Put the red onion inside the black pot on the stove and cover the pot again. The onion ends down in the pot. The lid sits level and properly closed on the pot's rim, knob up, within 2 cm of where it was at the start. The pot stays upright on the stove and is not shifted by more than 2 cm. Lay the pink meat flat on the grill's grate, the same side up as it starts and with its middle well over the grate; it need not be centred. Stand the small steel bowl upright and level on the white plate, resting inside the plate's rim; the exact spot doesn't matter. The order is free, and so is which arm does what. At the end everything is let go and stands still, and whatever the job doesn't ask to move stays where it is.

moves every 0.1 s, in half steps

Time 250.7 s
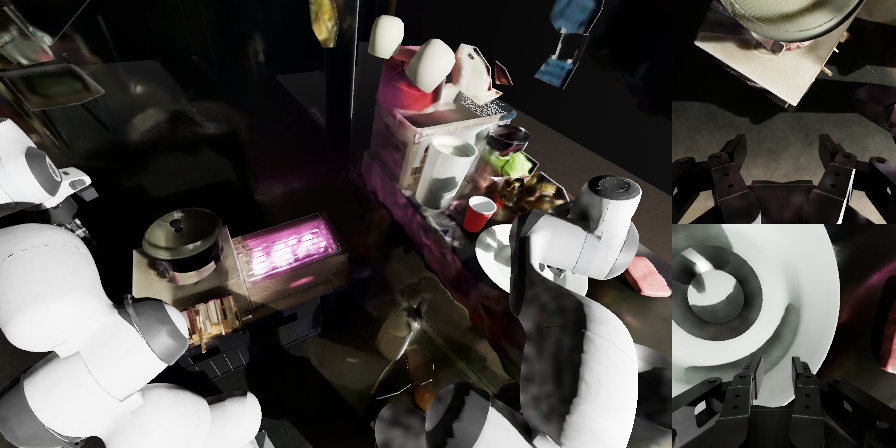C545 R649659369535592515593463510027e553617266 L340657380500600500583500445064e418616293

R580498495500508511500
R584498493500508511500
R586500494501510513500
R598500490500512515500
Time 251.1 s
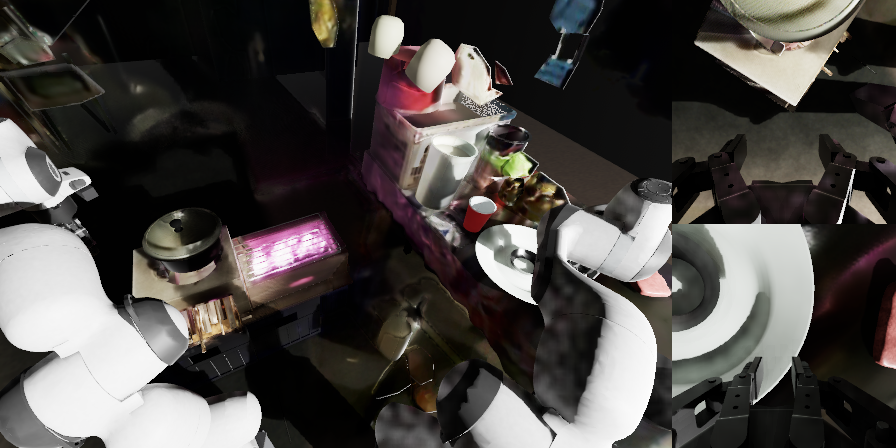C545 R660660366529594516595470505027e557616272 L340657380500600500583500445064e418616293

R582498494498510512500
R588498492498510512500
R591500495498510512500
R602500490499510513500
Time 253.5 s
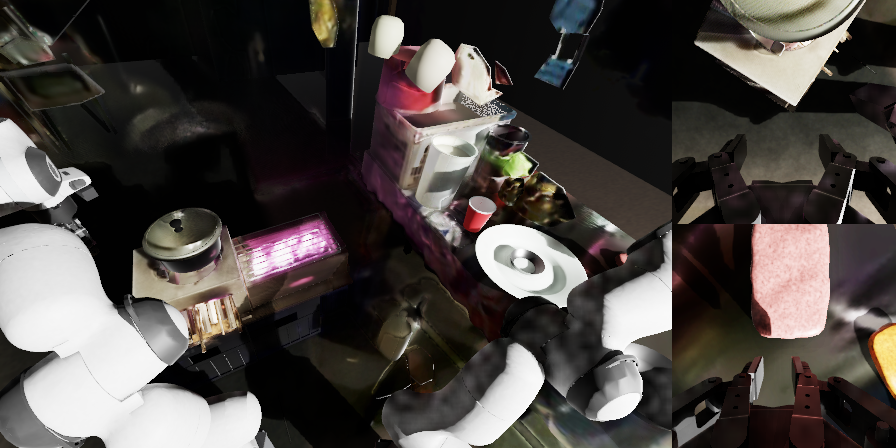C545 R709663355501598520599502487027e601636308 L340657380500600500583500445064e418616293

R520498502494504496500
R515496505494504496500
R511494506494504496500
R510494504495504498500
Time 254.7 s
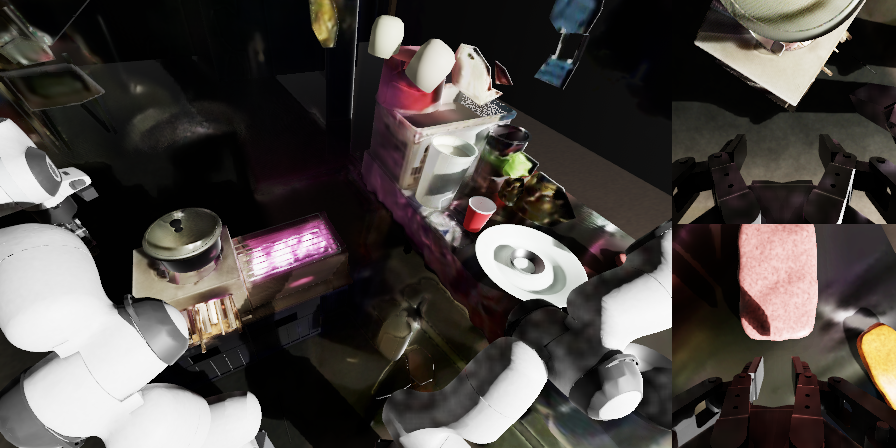C545 R712663355502598517599500485027e604639309 L340657380500600500583500445064e418616293

hold
hold
hold
R498500501500500500540
R498500501500500500540
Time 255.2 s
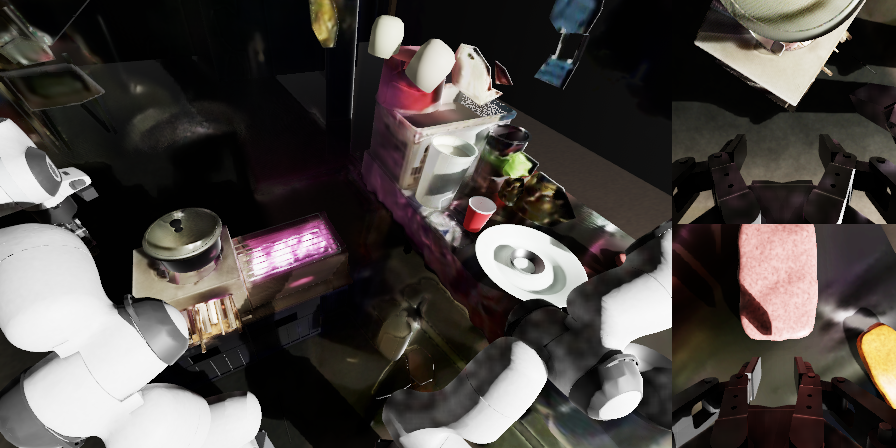C545 R712663355502598517599500485036e604639309 L340657380500600500583500445064e418616293

R497500499500500500540
R497500499500500500540
R499500498500500500536
R499500498500500500526
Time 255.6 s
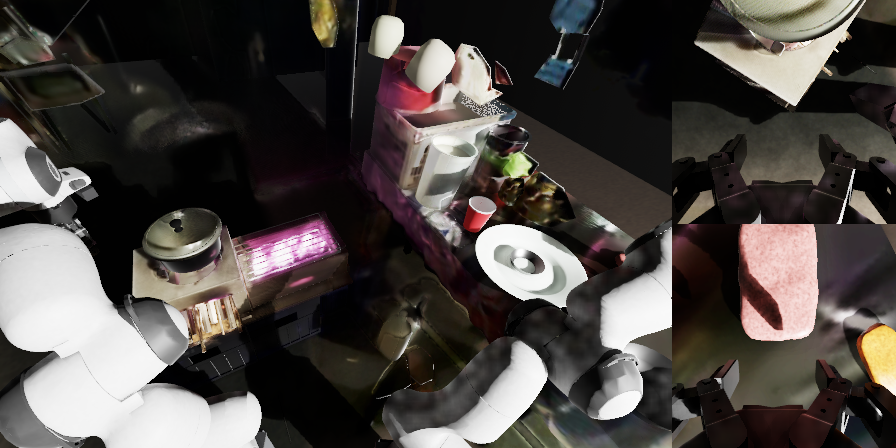C545 R712663355503598517599500486073e604639309 L340657380500600500583500445064e418616293

R499500498500500500517
R497500499500500500507
hold
hold
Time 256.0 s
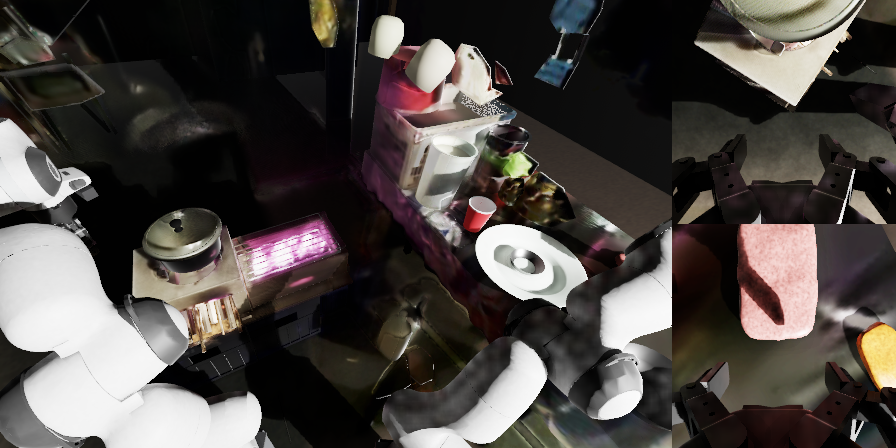C545 R712663355503599517599500485085e604639309 L340657380500600500583500445064e418616293

hold
hold
hold
hold
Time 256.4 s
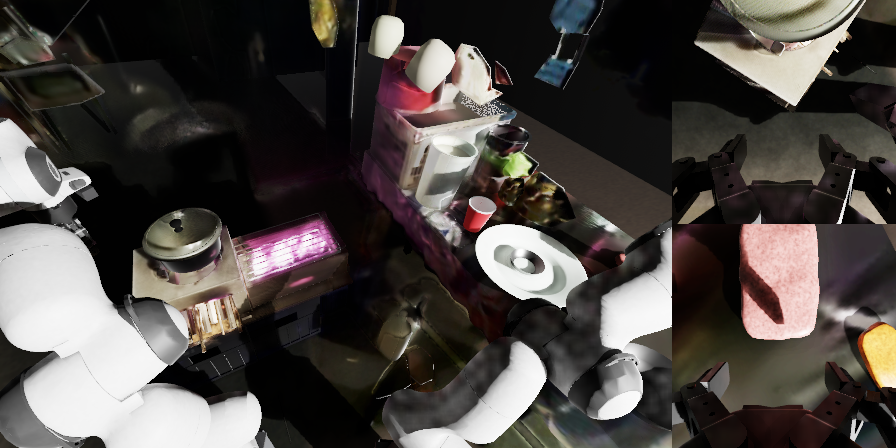C545 R711663355503598517599500485085e603639309 L340657380500600500583500445064e418616293

hold
R504514514
R506528526
R508538536
R509544537
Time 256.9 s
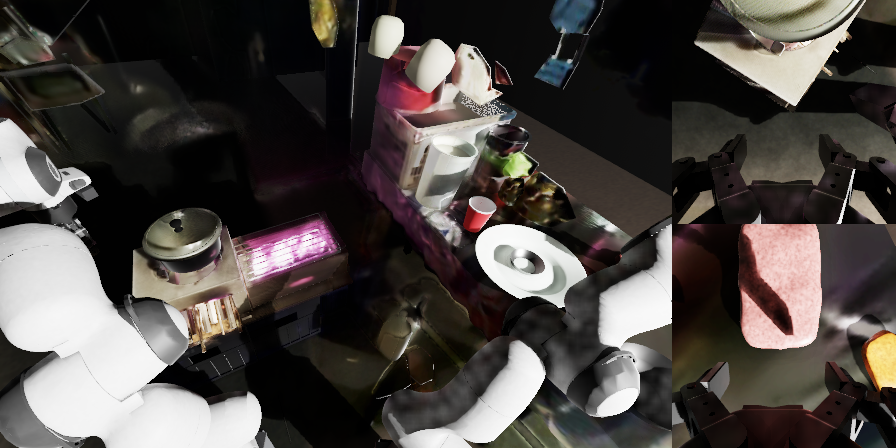C545 R711666358503598518599500486085e603639310 L340657380500600500583500445064e418616293

R509544533
R510542528
R510530518
R508526514
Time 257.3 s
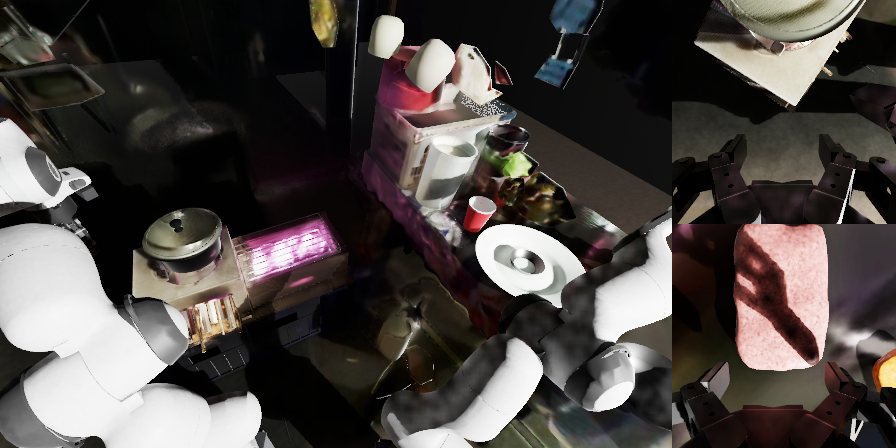C545 R712671362502598517599500486085e602639312 L340657380500600500583500445064e418616293

R510522513
R510522513
R507518512
R507518512
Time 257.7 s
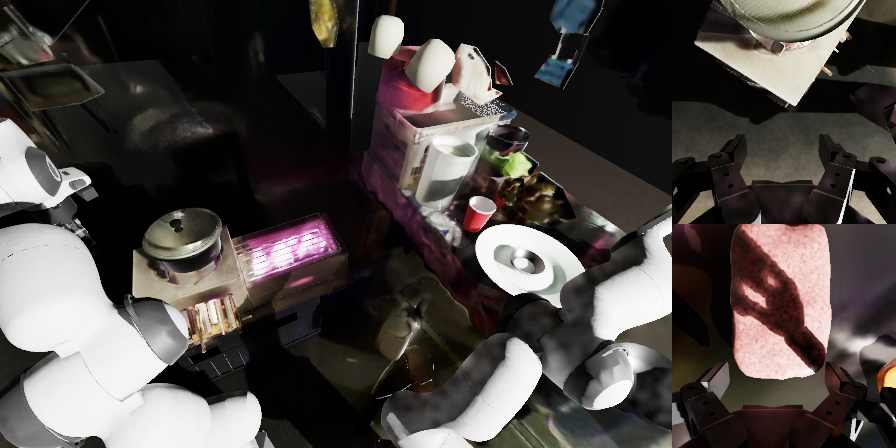C545 R712673363502598517599500486085e602639313 L340657380500600500583500445064e418616293

R507520512
R508522514
R508522514
R506518510
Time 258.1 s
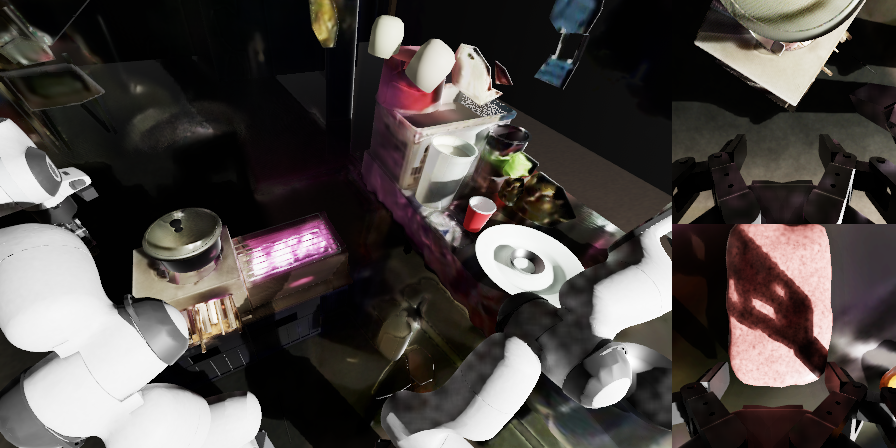C545 R712675364503598517599500486085e601639313 L340657380500600500583500445064e418616293

R506514508
R506512508
R505510507
R505508507
R505508507
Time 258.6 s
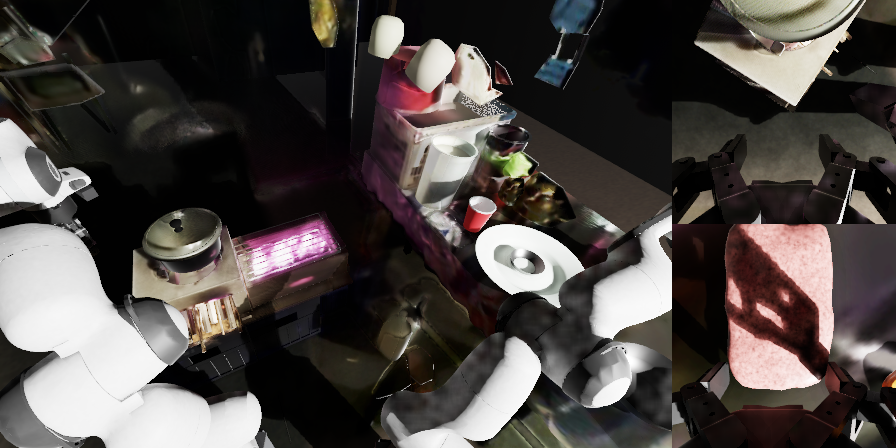C545 R712676365503598517599500486085e601639313 L340657380500600500583500445064e418616293

R505508507
R507506506
R504504505
R503502503
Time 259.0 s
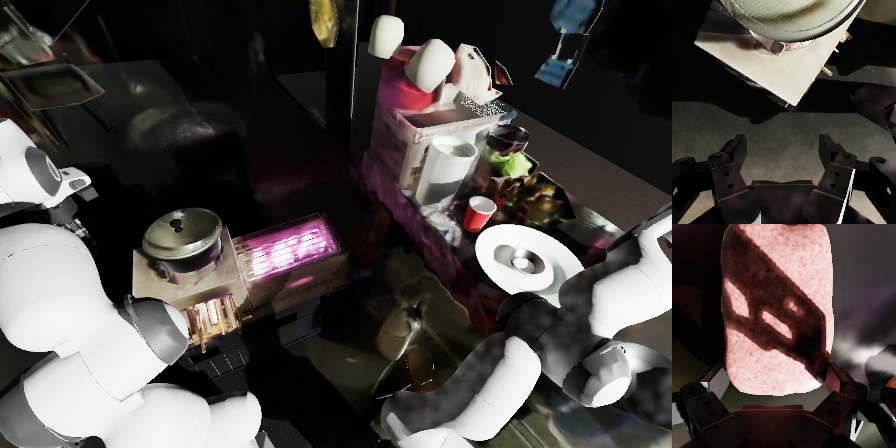C545 R713677365503598517599500485085e602640314 L340657380500600500583500445064e418616293

hold
R503496501
R502494499
R501494497
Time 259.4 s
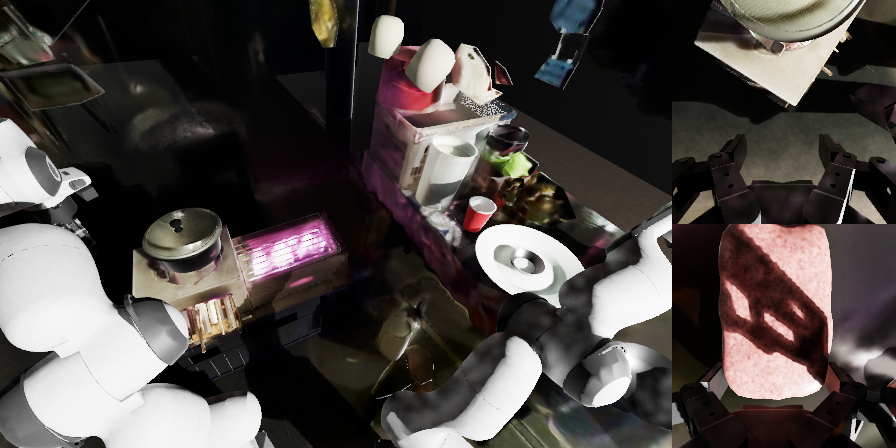C545 R713677366503598517599500486085e602640314 L340657380500600500583500445064e418616293

R498496496
R498496496
R498498496
R498498496
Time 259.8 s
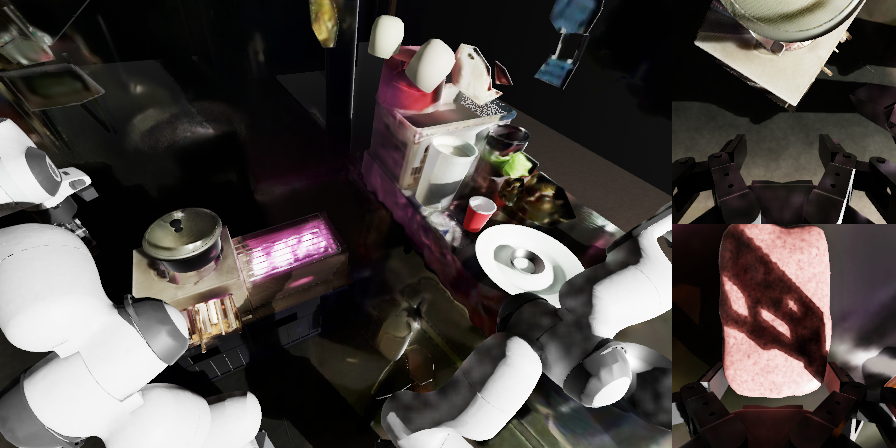C545 R713677365503598517599500486085e602640314 L340657380500600500583500445064e418616293

hold
hold
hold
hold
hold
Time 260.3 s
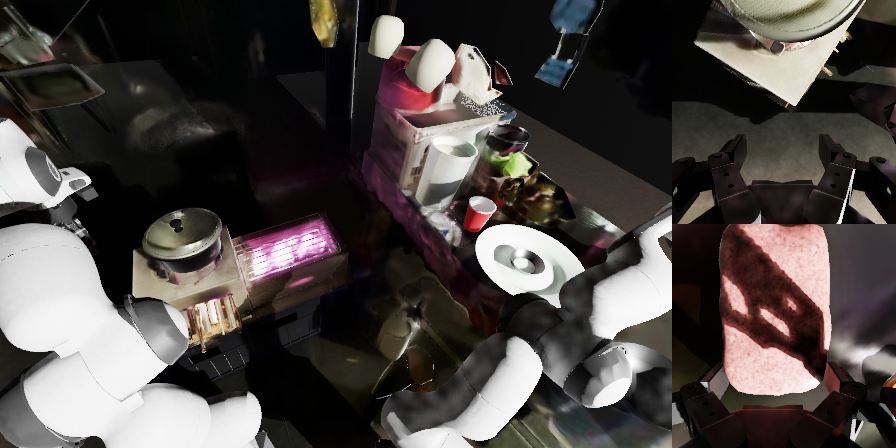C545 R713676365503599517599500485085e602640314 L340657380500600500583500445064e418616293

R499500503500498500460
R499500503500498500460
R499502503500498500460
R499506503501500502460
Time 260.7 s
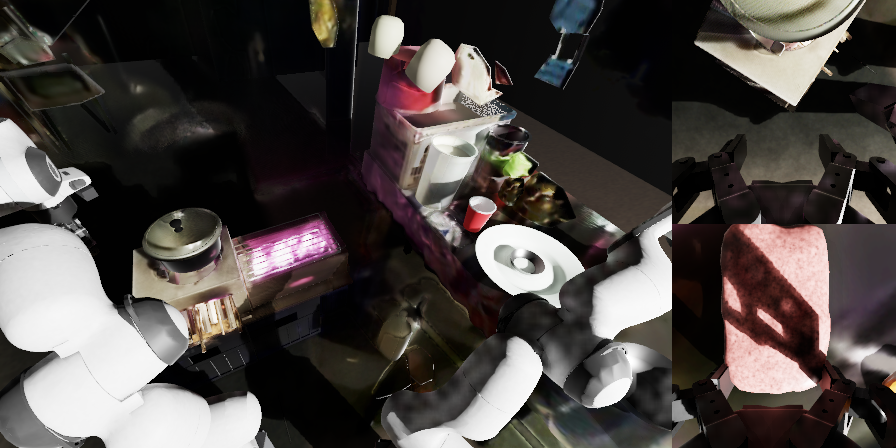C545 R713676365503598517599500486073e602640314 L340657380500600500583500445064e418616293

R501506502501500502460
R499506503501500502460
R499506503
R499506503
R499506503
R501504502
R482470492
R465438484
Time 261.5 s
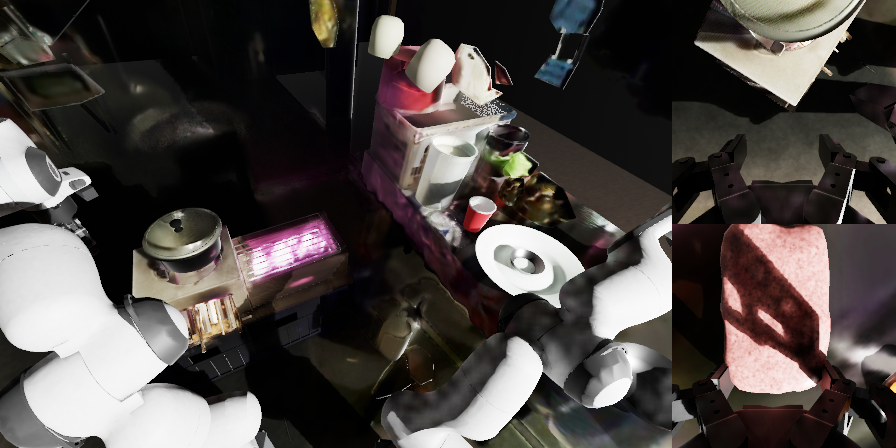C545 R713676365503599517599500486073e603640314 L340657380500600500583500445064e418616293

R437398474
R419364466
R432376467
R425394475501498493490
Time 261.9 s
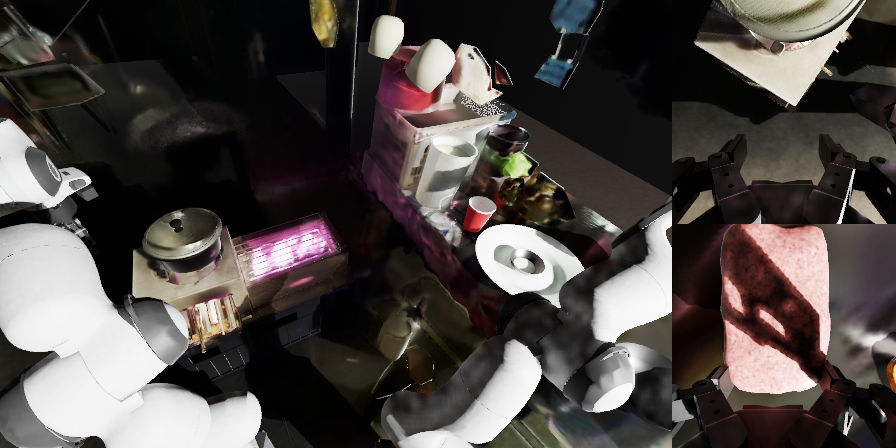C545 R705663363500598518599502487073e599636311 L340657380500600500583500445064e418616293

R420420484500498494490
R406440492500496496490
R417458493
R412464496504498498490
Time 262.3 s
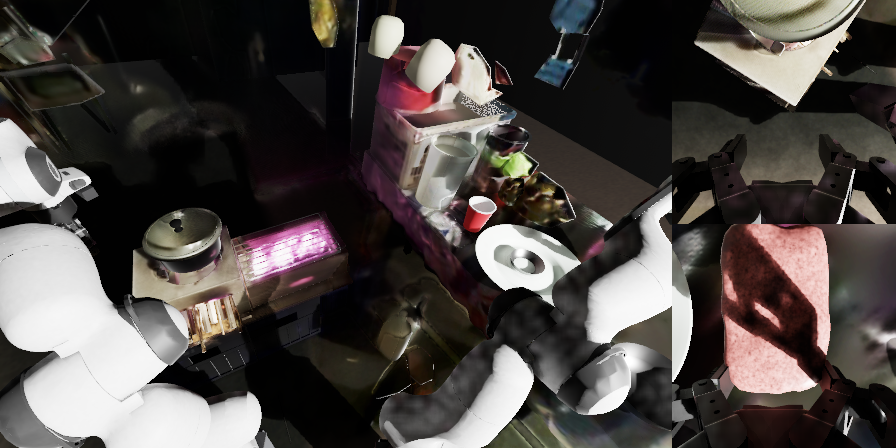C545 R694655364500599516599502489073e590630308 L340657380500600500583500445064e418616293

R409470494506496498490
R402472498505496496490
R414476497505496496490
R407476500507496495490
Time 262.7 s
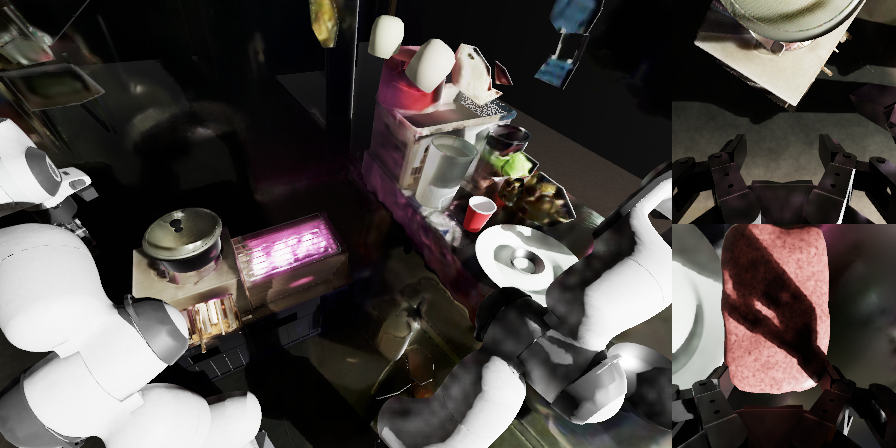C545 R684653366499599516600502491073e583624305 L340657380500600500583500445064e418616293

R403476501507494495490
R395476502507494495490
R409480499507494495490
R407480500507494495490
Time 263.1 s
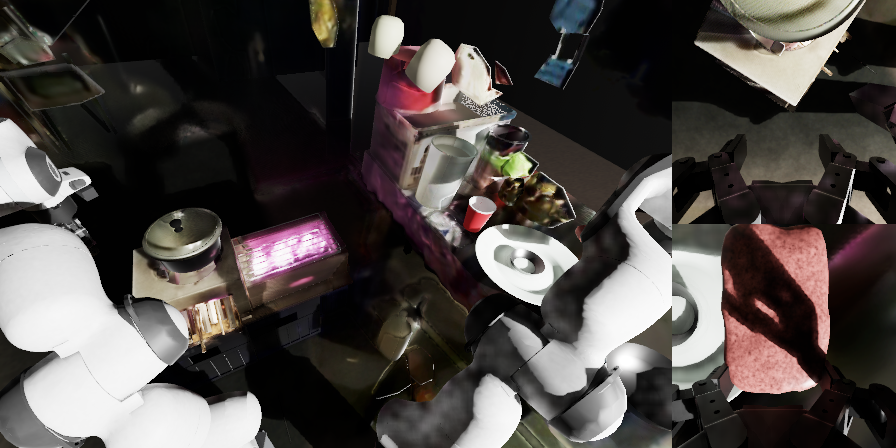C545 R672650369499599517600502494073e575620299 L340657380500600500583500445064e418616293

R404480499507494495490
R399480501507492495490
R413482499507494495490
R411482500508494492490
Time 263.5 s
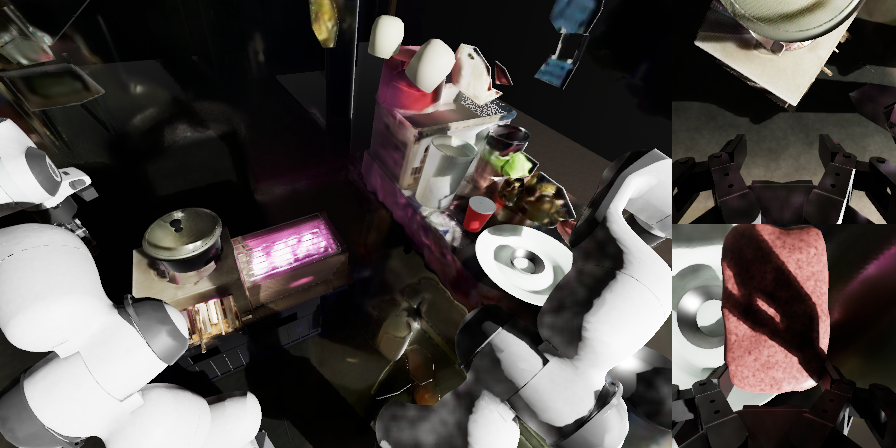C545 R659648371497598518600504497073e568617291 L340657380500600500583500445064e418616293

R409484501508494492490
R401484502508492492490
R415486498506494493490
R413484499506494493490
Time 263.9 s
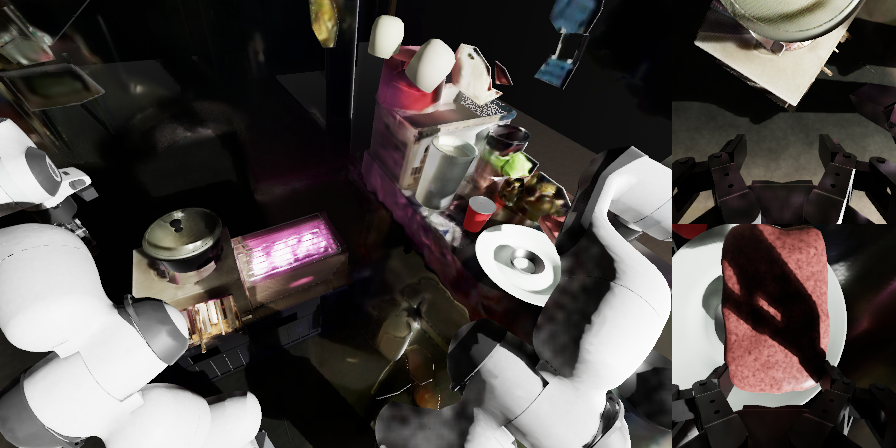C545 R647646374496598519600504500073e564616285 L340657380500600500583500445064e418616293

R411484500506494493490
R404484503508492492490
R418486500505494491490
R416486500507494491490
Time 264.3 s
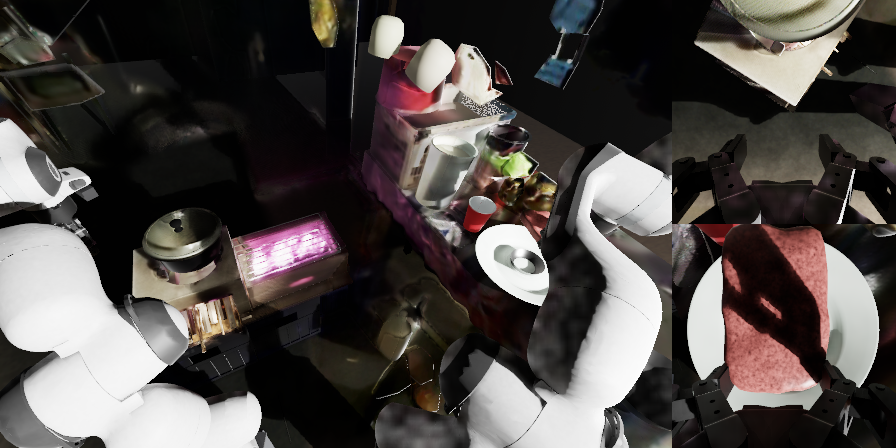C545 R634643376495598520600504503073e560615280 L340657380500600500583500445064e418616293

R414486501507494491490
R406486502508492492490
R422488500508494492490
R418490501508494492490
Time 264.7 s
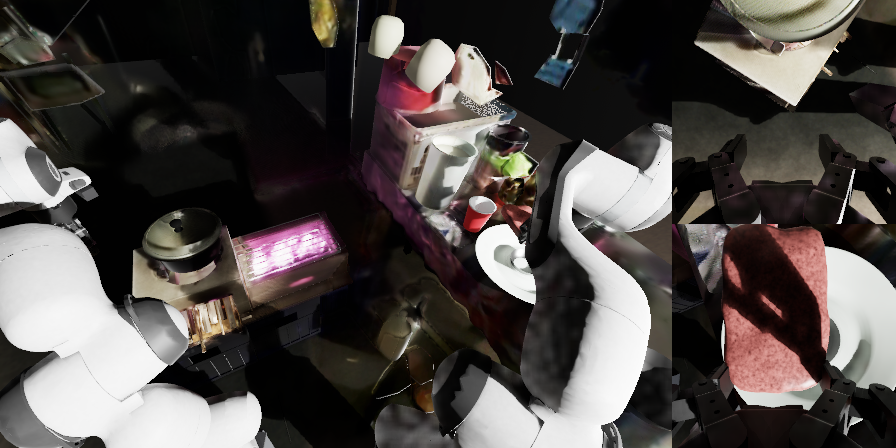C545 R622642379495598521600504506073e557615275 L340657380500600500583500445064e418616293

R416492502507494491490
R407494506507494491490
R422494504507494491490
R420496505508494492490
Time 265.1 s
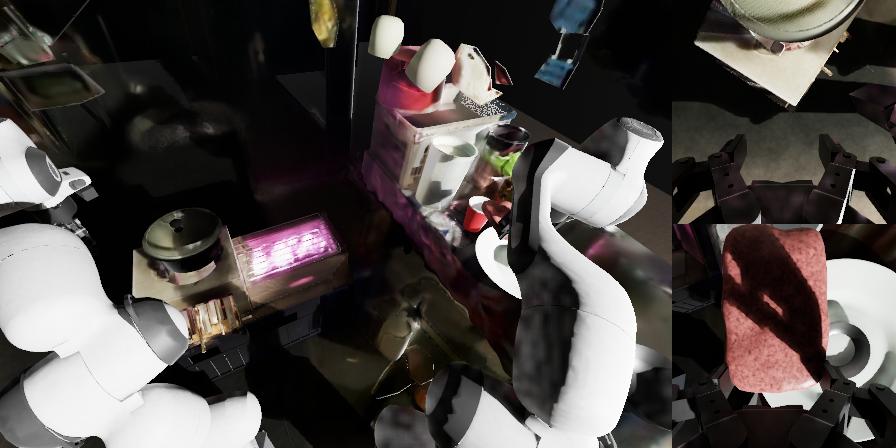C545 R610641382494598521599504509073e554616272 L340657380500600500583500445064e418616293

R418500506508494492490
R411502509508494492490
R424502505508494492490
R421504509508494494490
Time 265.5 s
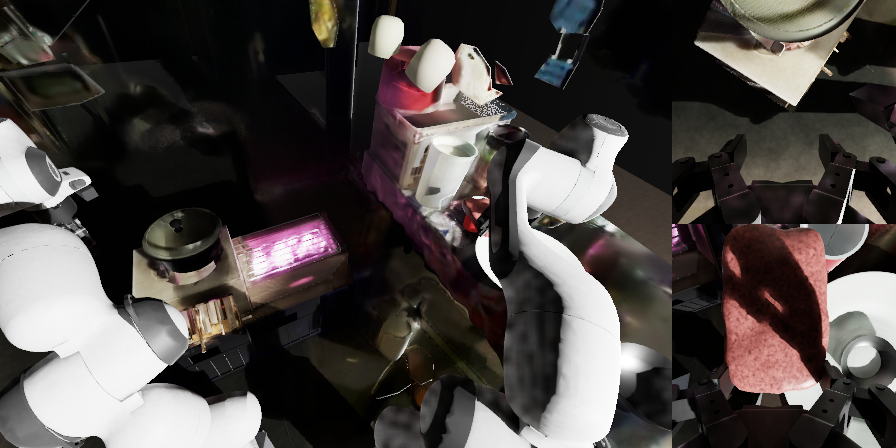C545 R600641384494598521599503512073e552616270 L340657380500600500583500445064e418616293

R418506510510494494490
R409508516511494495490
R422506511511494495490
R418510512510494498490
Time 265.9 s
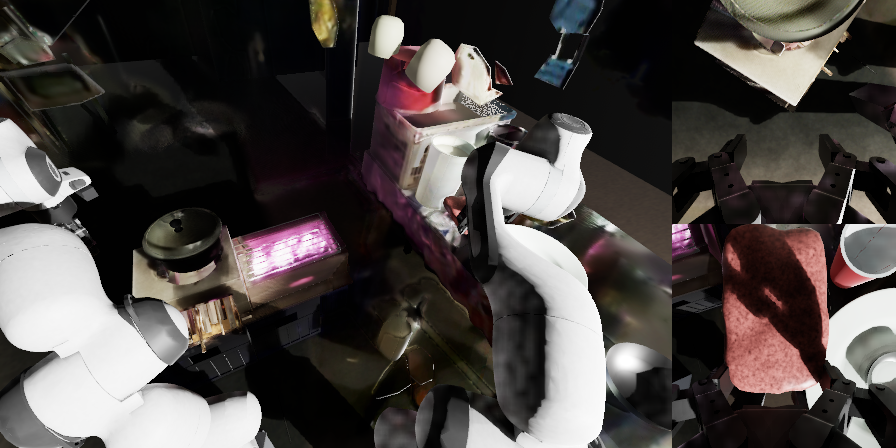C545 R588643389495598521599502515073e551616268 L340657380500600500583500445064e418616293

R415512514510494498490
R408516519512494497490
R421512513512496497490
R419516514512496497490
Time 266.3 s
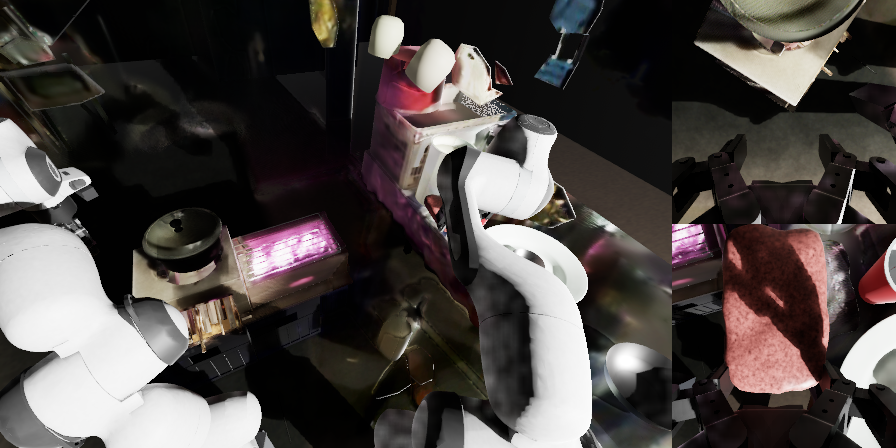C545 R577645392494597522598502518073e550616268 L340657380500600500583500445064e418616293

R419518514511496500490
R413522519511494500490
R427518513510494498490
R426522515510496498490
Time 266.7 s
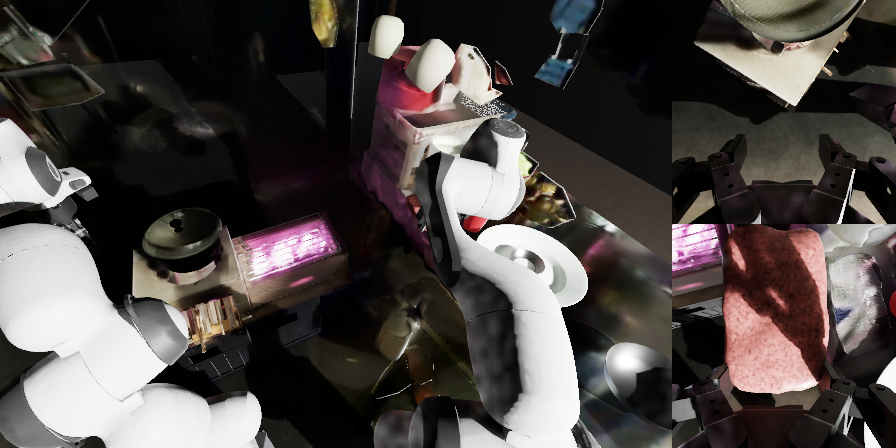C545 R565649397493597522598502520073e549616268 L340657380500600500583500445064e418616293

R424526521510496498490
R417530526511494500490
R429526523511496500490
R430530525510496498490
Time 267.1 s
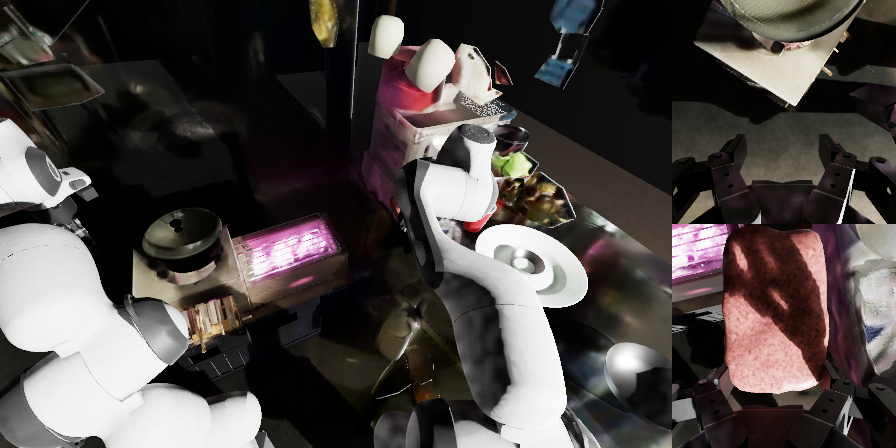C545 R555653401493597523597502522073e548616269 L340657380500600500583500445064e418616293

R429532527510496498490
R422538530510494498490
R432530524510496498490
R433534526509496501490
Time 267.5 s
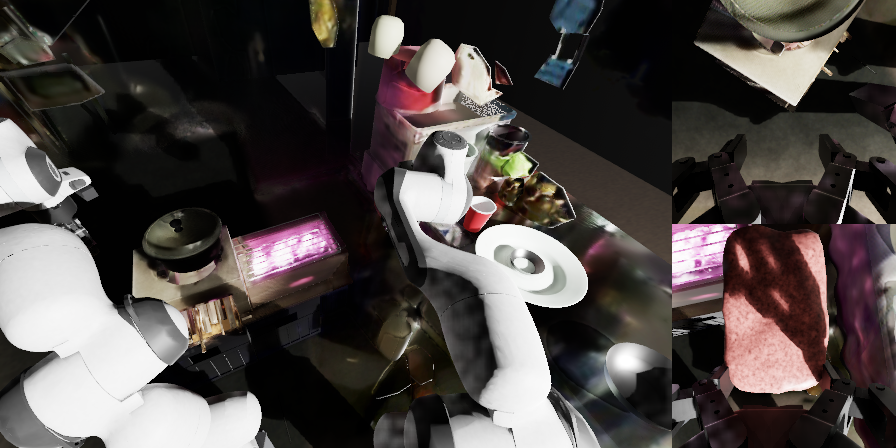C545 R545659406492597524597502524073e548616271 L340657380500600500583500445064e418616293

R432536528509496501490
R424540531511494500490
R437532526510496498490
R433534526510496498490
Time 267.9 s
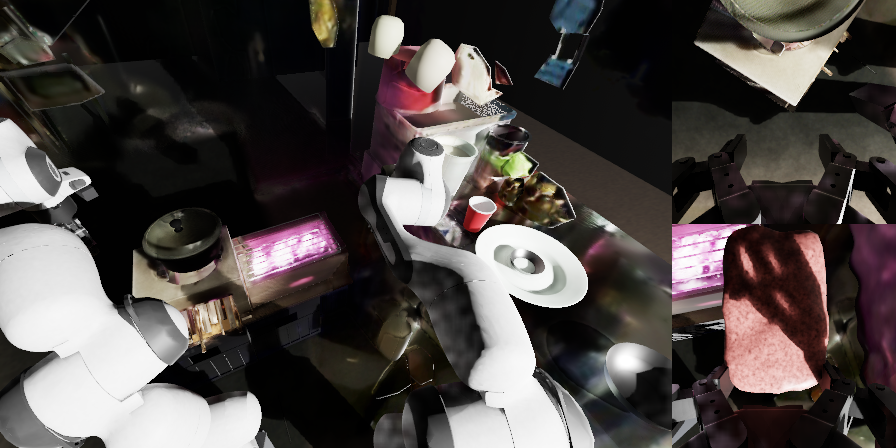C545 R537665410491597525597502526073e548615275 L340657380500600500583500445064e418616293

R431534526510494498490
R424538531510494498490
R436530524508496499490
R435532527508496499490
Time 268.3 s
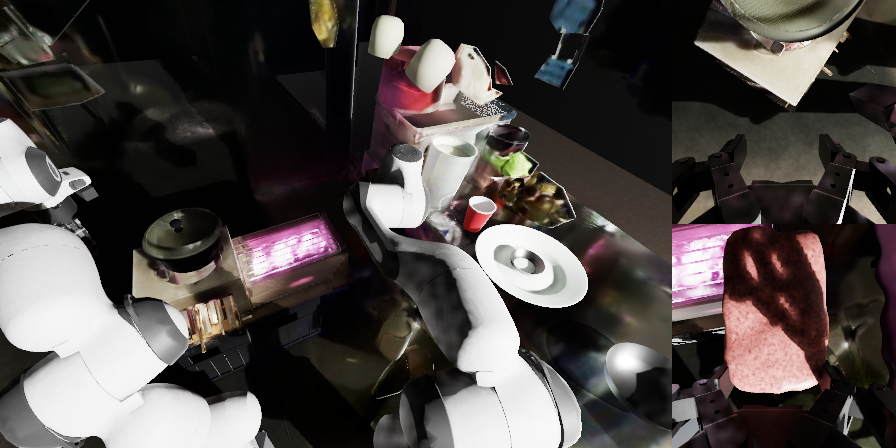C545 R526672415490596525596503528073e547615280 L340657380500600500583500445064e418616293

R434532529510494498490
R426534535512494497490
R436526529509494496490
R434528529509494496490
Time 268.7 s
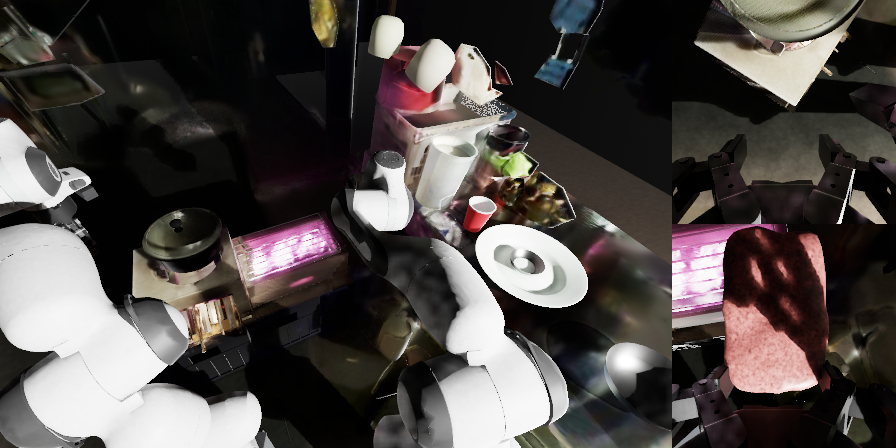C545 R517679420488596525595505530073e547615286 L340657380500600500583500445064e418616293

R434528534510494494490
R428530541512494493490
R438522534510494494490
R433524536510494494490
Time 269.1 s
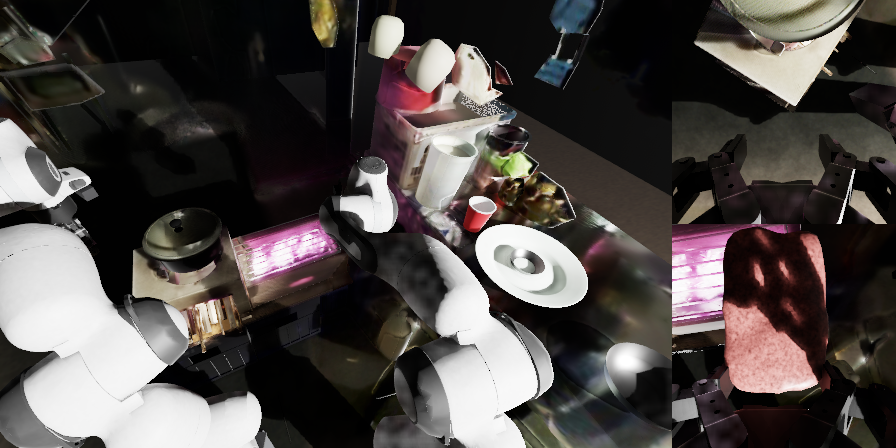C545 R508685424487596525595504531073e547616293 L340657380500600500583500445064e418616293

R433524541510494494490
R423528545511492495490
R434520538511494495490
R430522540511492495490
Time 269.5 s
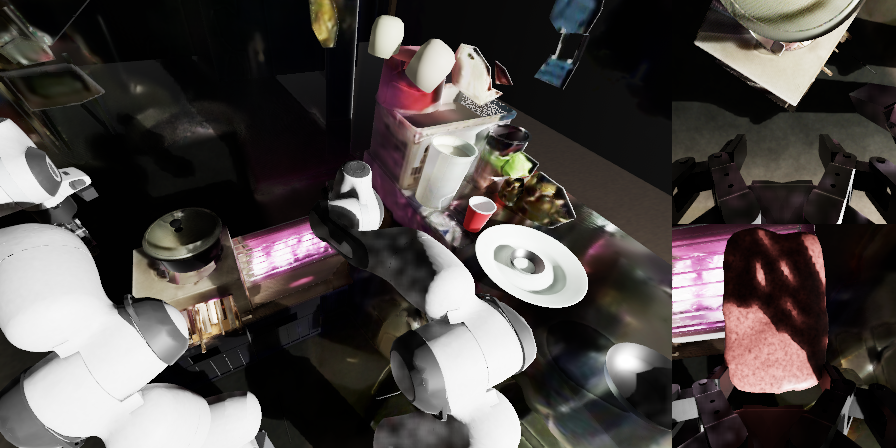C545 R500691428487596526595504532073e546617300 L340657380500600500583500445064e418616293

R426524541511492495490
R419526544511492495490
R428520536511492495490
R425522538511492495490
